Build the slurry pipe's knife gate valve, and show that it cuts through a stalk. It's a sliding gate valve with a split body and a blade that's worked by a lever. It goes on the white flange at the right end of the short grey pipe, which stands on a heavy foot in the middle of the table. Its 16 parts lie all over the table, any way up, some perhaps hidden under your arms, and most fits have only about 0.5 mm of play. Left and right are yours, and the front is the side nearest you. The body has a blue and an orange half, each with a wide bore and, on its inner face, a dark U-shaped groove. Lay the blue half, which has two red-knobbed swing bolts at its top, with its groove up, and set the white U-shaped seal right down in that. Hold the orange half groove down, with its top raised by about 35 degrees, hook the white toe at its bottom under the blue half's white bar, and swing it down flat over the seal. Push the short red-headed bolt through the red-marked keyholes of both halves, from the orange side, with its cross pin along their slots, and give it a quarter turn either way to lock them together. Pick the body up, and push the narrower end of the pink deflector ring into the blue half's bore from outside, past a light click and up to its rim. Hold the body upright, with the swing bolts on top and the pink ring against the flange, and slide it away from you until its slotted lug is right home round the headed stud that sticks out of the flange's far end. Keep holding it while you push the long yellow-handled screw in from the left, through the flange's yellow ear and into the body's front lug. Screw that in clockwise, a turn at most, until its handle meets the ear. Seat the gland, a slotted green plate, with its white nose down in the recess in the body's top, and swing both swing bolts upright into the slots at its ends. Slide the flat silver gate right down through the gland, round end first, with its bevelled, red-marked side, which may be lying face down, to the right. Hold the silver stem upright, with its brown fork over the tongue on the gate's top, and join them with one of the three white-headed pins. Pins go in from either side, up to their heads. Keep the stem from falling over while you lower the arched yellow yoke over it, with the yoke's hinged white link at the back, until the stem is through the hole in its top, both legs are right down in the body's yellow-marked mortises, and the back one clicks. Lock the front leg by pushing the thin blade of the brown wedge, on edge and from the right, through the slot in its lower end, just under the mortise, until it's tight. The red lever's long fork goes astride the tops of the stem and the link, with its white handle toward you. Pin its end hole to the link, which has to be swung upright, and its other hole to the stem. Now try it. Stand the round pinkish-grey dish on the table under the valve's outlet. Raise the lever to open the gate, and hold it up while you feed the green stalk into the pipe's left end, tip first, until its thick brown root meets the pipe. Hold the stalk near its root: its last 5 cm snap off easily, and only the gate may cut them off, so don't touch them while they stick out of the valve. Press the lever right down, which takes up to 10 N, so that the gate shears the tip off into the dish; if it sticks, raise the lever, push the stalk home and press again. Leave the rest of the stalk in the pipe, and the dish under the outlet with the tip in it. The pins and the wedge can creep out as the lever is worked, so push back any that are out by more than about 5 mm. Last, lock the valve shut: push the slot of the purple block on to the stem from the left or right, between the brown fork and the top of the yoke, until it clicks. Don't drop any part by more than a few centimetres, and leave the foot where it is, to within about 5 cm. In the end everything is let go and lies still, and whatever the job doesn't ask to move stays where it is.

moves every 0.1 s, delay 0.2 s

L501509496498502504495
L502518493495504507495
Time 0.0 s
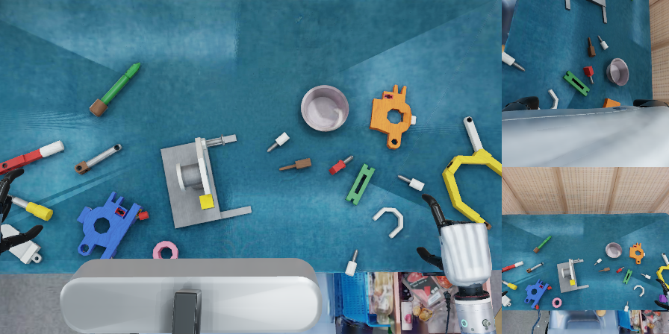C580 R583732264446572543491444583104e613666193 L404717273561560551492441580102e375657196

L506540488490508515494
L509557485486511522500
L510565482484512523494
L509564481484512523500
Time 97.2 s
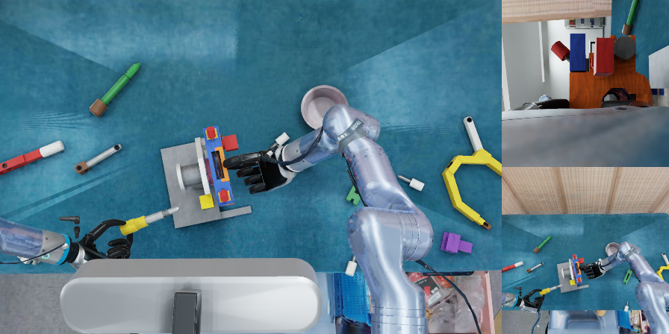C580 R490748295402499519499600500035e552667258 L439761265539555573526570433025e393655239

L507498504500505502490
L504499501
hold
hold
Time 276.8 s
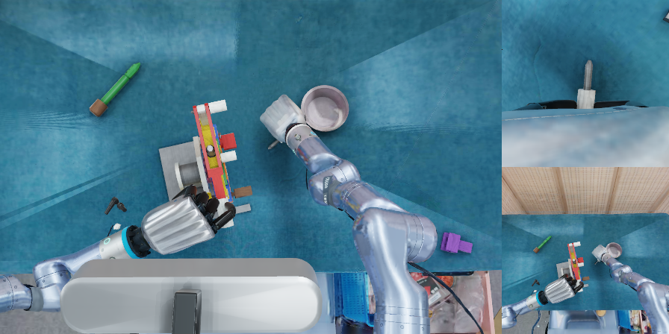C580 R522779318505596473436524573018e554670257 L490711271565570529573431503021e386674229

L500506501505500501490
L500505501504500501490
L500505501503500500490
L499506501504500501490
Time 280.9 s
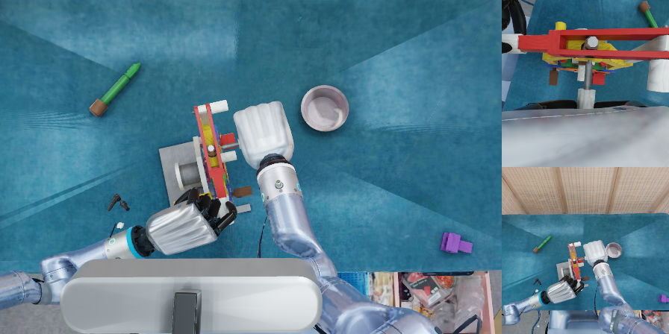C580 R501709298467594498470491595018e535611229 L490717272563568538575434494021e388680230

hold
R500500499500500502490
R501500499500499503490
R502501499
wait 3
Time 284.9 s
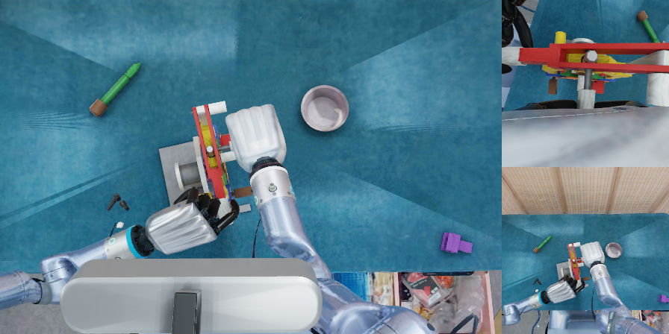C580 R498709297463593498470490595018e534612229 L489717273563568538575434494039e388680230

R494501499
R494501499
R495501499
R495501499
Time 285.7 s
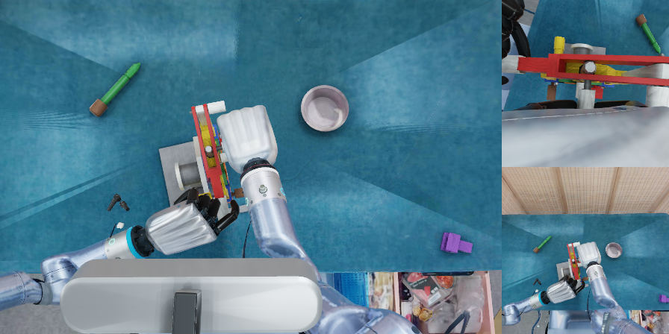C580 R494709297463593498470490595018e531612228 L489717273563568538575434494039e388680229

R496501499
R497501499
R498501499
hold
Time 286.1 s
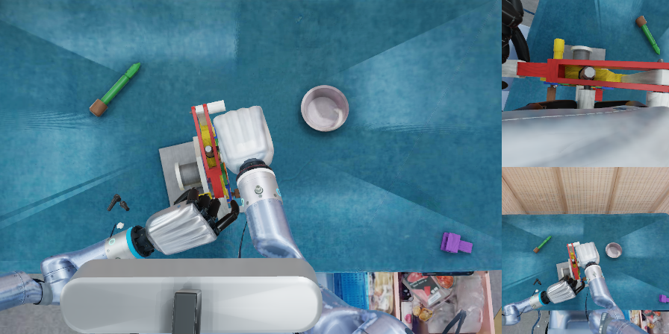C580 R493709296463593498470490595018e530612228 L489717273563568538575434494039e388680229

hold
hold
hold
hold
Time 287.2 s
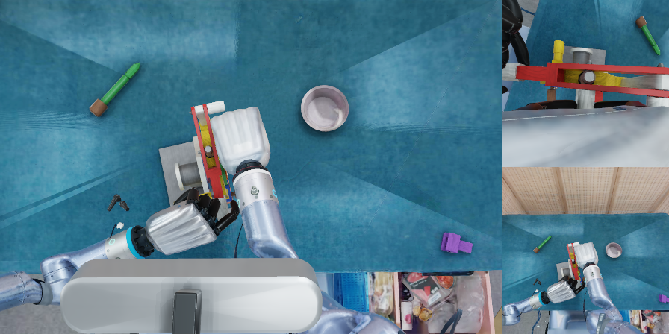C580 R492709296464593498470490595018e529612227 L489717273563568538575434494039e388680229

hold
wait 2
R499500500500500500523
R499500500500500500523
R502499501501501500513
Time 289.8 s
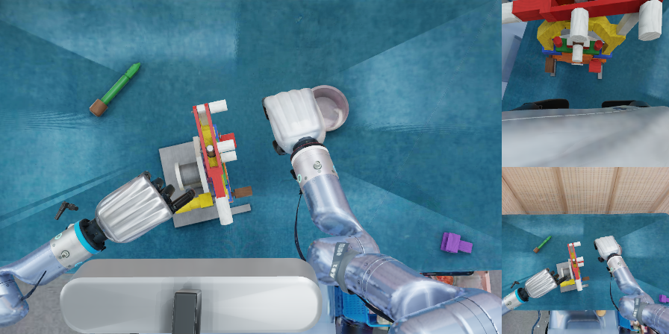C580 R514713305459591496472492596037e551616236 L469708275555582515576443533041e382649220

R534556514500504500495 L464502527475482498505e509471490
R535556514501506501495 L463504529476481497500
R533556513502508501500 L463506531477480496500
R534556513503510501500 L462508532477480496500
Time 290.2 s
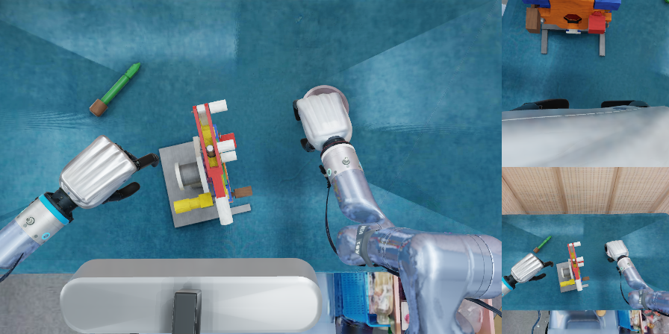C580 R528735310458591497477492597035e559635250 L455708285558581495561461569043e386634217

R532556514505511501500 L460512532478479497505
R532557515506511500500 L458514534479478498505
R525550513505508499500 L458519535479477498505
R521542512505506498500 L458523535480478500500
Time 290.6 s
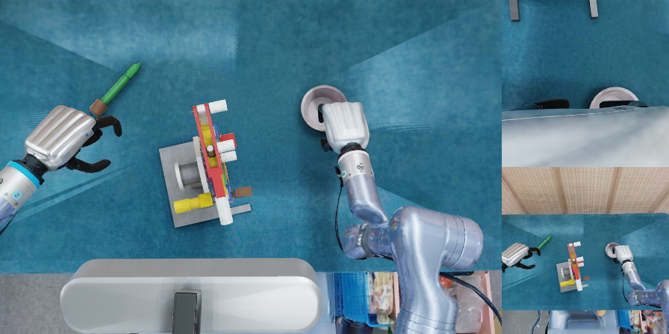C580 R541758316457590508490487599033e563659256 L439712298568573487533485593045e390629219

R514527509504504499500 L462529532482479501500
R509518505503503499500 L465531530484481503500
R504507504 L468540529485478501500
R502502502 L469547529487477502500
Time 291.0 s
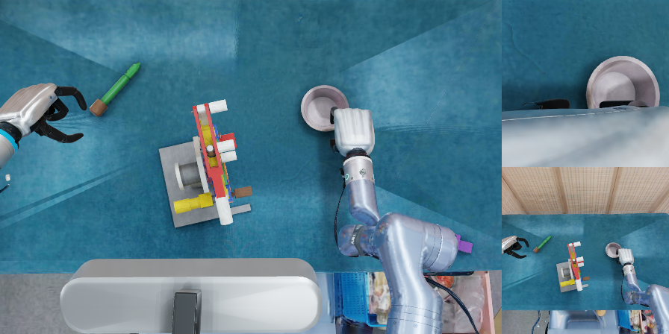C580 R549773319459590516498482598033e563677254 L422721311575566492499513599046e395630228

R501498502 L477551523490477499500
R501499502 L483549520494479499500
R501499502 L489547515497478496500
R501499502 L491545512498478496500
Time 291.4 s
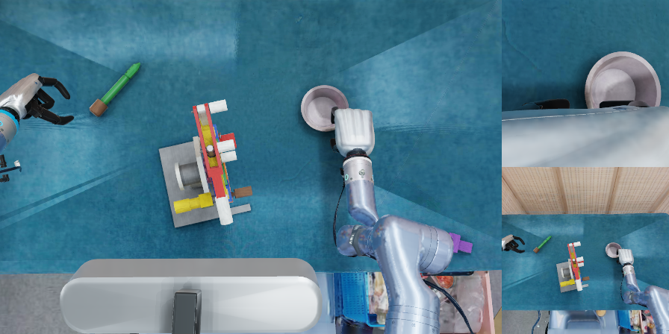C580 R549775320459590517499481598033e563680254 L411739323575565506468528590046e402640241

L491551511502475496500
L492559512504473496500
L495558508505476496500
L498550507505479496500
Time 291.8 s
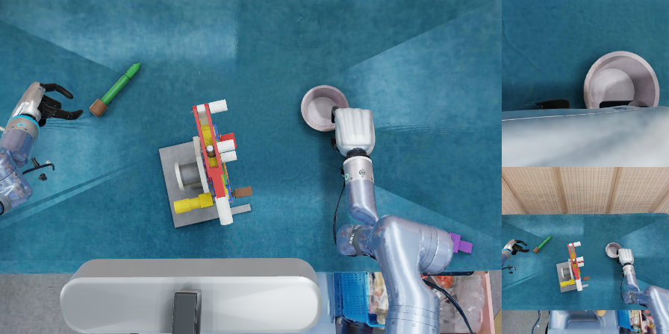C580 R549774320460590517499480598033e563680254 L407758329573559533441532574046e397662242

L500534504504486498500
L501521502503492499500e512529496
L500508502501496499500e505515496
L499503500
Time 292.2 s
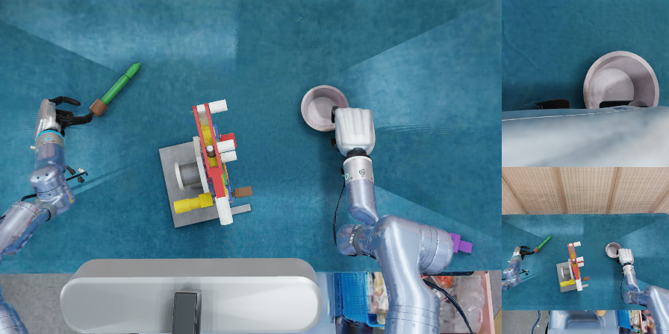C580 R549774320460590517499480598033e563680254 L406776332565552555425531559046e402684242

hold
hold
hold
hold
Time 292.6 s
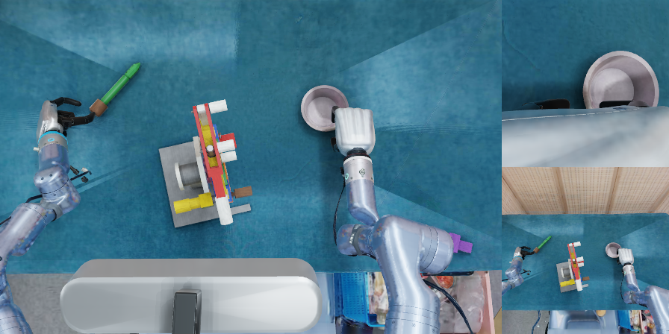C580 R549774320460590517499480598033e563680254 L406777332564552557424531557046e403687241

R497505501
R494510502
R494509500
R495508500
R496508501
R495509500
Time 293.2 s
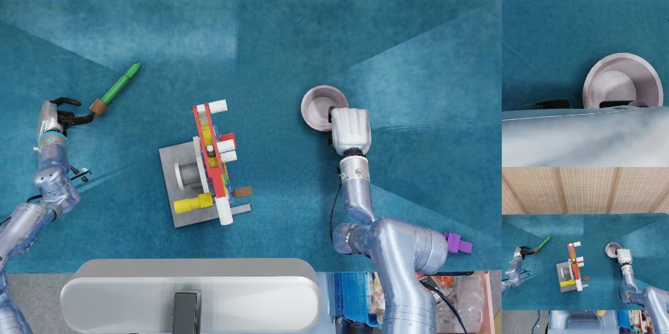C580 R548777321460590518499480598033e562683253 L406777332564552557424531557046e403687241

R497506500
R497505501
R496506500499500501500
R495508500
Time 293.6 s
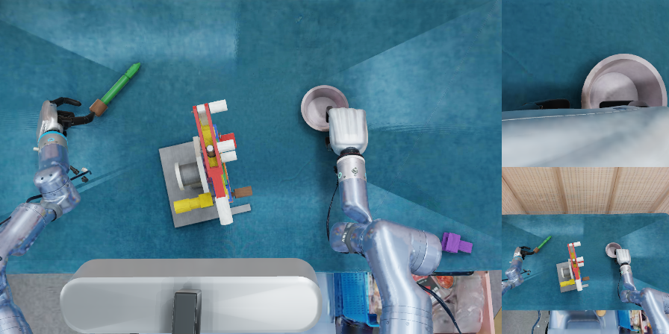C580 R547779321460590518499480598033e561685253 L406777332564552557424531557046e403687241

R495508501
R496505500
R498502499500500500470
R500501499500500500470
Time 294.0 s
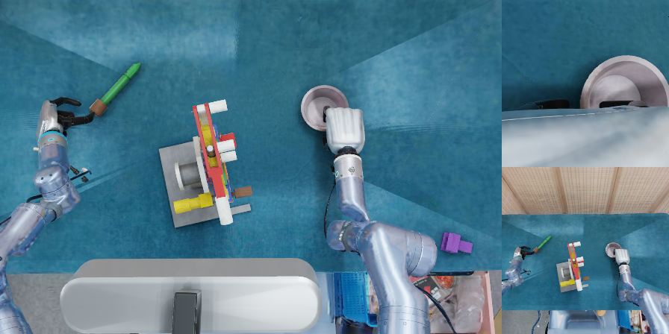C580 R545782322459590517499481598033e560687252 L406777332564552557424531557046e403687241

hold
hold
hold
hold
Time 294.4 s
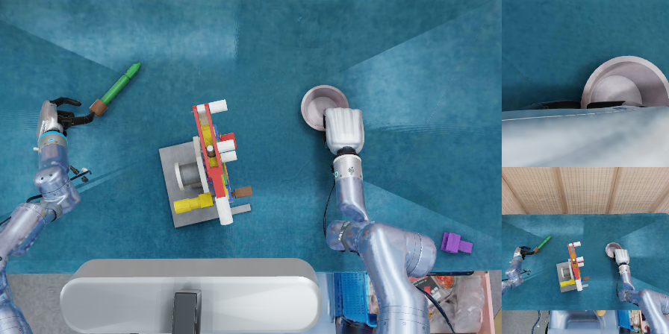C580 R545782322459590517499481598005e560688252 L406777332564552557424531557046e403688241

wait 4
L503505502
L507509504
L512510504
L512509504501502500500
L508507503
L506503502
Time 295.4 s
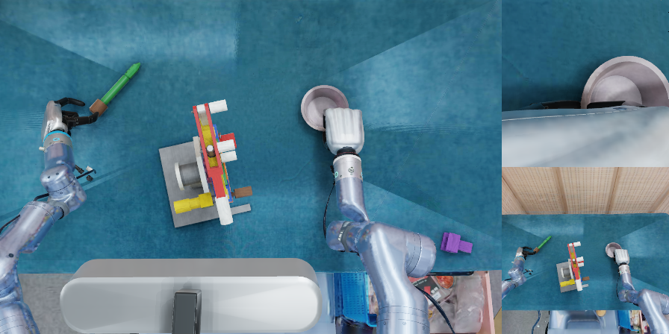C580 R545782322459590517499481598005e560688252 L407780333563552558423531556046e406690242

L506503503
L505504503
L508506503
L508505503
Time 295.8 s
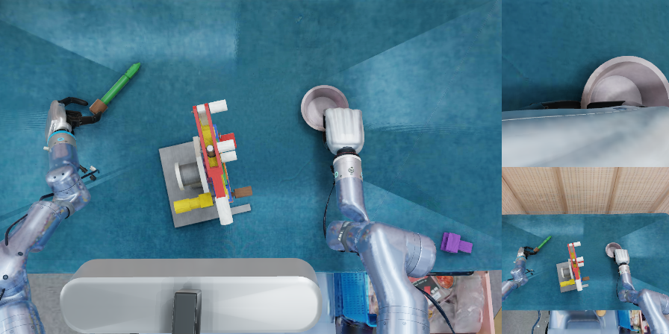C580 R545782322459590517499481598005e560688252 L408782334563552558423530557046e408692242

L506503502500501499460
L504501501500501499460
L502499501500500500473
L502499501500500500475
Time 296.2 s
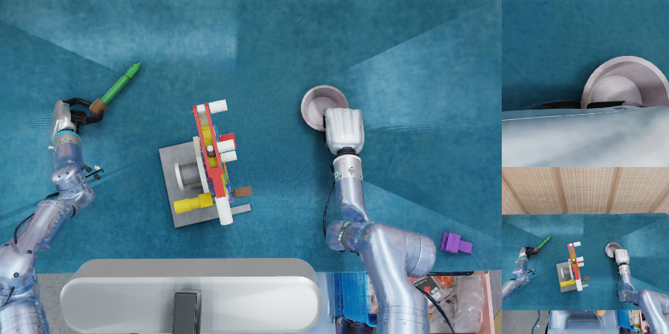C580 R545782322459590517499481598005e560688252 L410784334564552557424531557030e411694243

L502499501501501500475
L502500501501501500475
hold
hold
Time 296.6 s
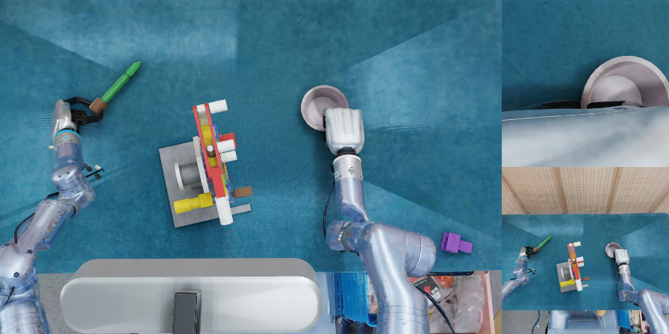C580 R545782322459590517499481598005e560688252 L411784335564551557424531557030e411694243

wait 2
R500495500 L500494500
R500489500 L500489500
R500485501 L497486500
R500481504 L495485500
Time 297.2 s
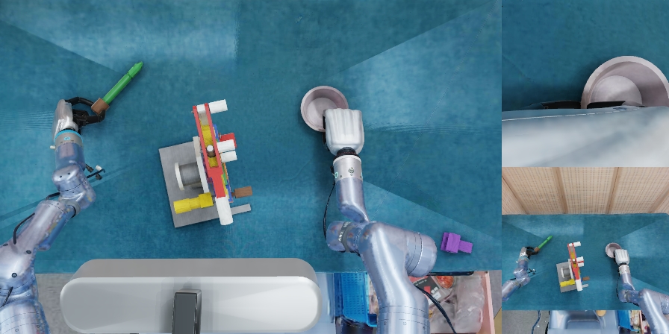C580 R545781321459590516499482598005e560687252 L412783335565551557425531558030e410693243

R501483507 L497491500
R502489508 L497496501
R501493506
R501493506
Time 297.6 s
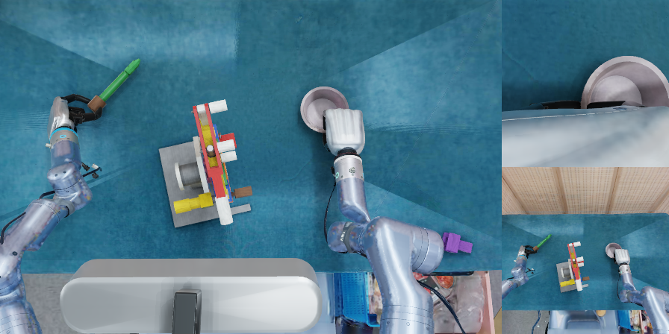C580 R545778320459590515498483599005e561682254 L411779335564551557424530558030e407690243

R501493506
R501493507
R501495505
R501496503
R501498502
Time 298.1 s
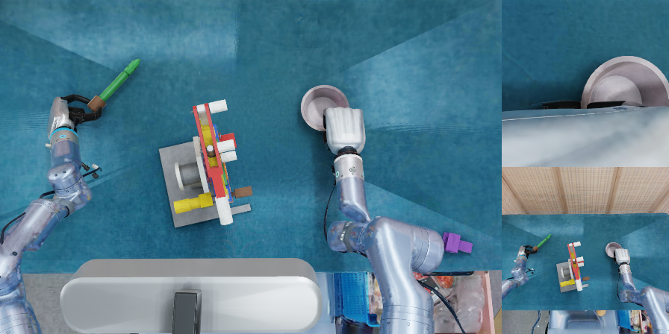C580 R545777321459590516499482598005e561682254 L411778335564551557424530558030e407690243

hold
hold
hold
hold
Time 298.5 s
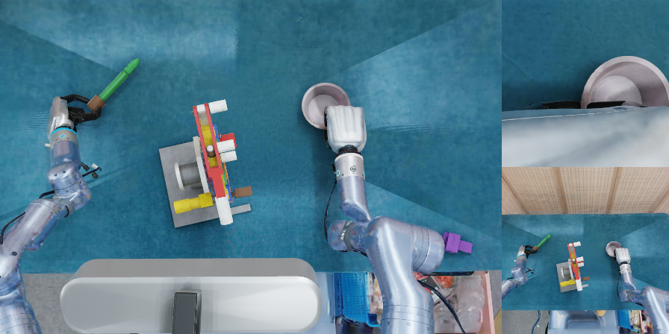C580 R545776322459590517499481598005e561682254 L411778335564551557424530558030e406689243

R495497494499496500500 L503496492496502499490
R490495489499492500500 L506492484493505499490
R478491476500484499500 L513478468489512497490
R468489466500478499500 L521469454485519495490
R463494461499475500500 L516468452490522490490
R464499462500476500500 L513473453497523485490
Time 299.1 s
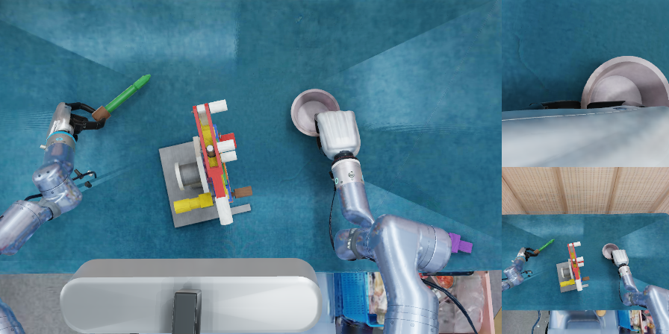C580 R538774315457590510482481597005e562679254 L416773325573556540434540564030e399680241

R465504461500478499500 L498489444497515488490e467480462
R464507460499478499500 L489499438496506492490e471489460
R467510466499481500500 L496495439495507494490
R471512474500486502500 L505484446496513497490
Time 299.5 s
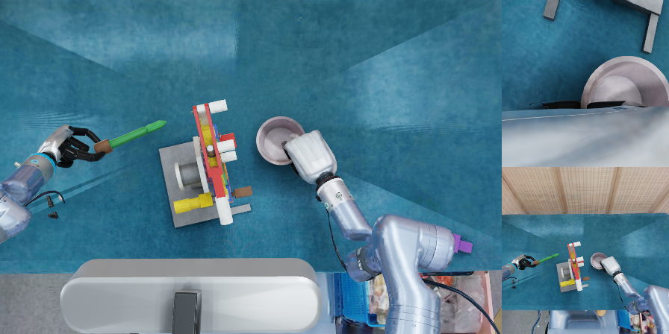C580 R523773300457590495451481585005e563678254 L419765303587547513461553575030e386664231

R481510485501491502500 L511478466499511497490e494474484
R488507491501494501500 L511481477500509497490e487497473
R496502497 L509486487499503496490
R498501498 L506491492498500496490
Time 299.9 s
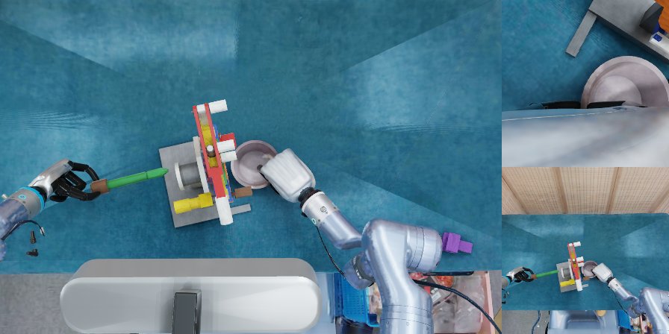C580 R512777290457590487436480574005e560683254 L421760283589545495476556579030e382654222

L503496496
L502499498
hold
hold
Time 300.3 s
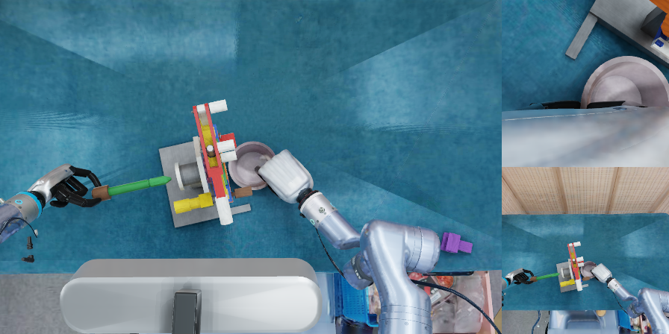C580 R512778290458590487435480573005e560683253 L423757280590542492480558579030e379655217

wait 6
R498500499
R495501499
R494501498
R492501498
R492501499
